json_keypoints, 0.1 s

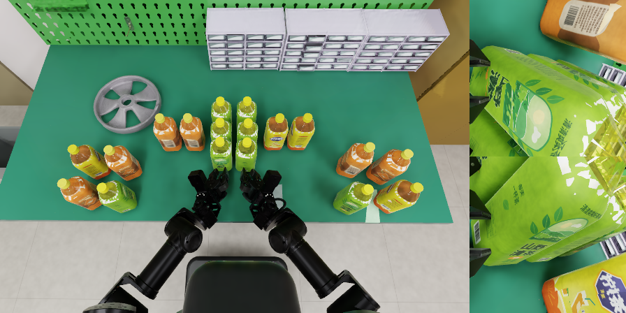R 496 -27 43, 85 25 -46, 4 -91 -42, 33. L 494 79 44, 87 -17 -46, 4 -91 42, 33. Camera 151 5 1034, 38 2 -92, 3 -100 -1
{"right": {"points": [393.4, -57.4, 97.7, 494.4, -3.2, 53.5, 496.7, -51.0, 31.5]}, "left": {"points": [389.4, 99.4, 99.3, 495.0, 54.5, 55.4, 493.1, 102.6, 33.4]}}

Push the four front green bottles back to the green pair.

{"right": {"points": [395.5, -58.4, 99.6, 497.2, -4.9, 56.2, 499.4, -52.3, 34.4]}, "left": {"points": [392.0, 100.3, 101.5, 498.1, 55.8, 58.5, 496.1, 103.5, 36.4]}}
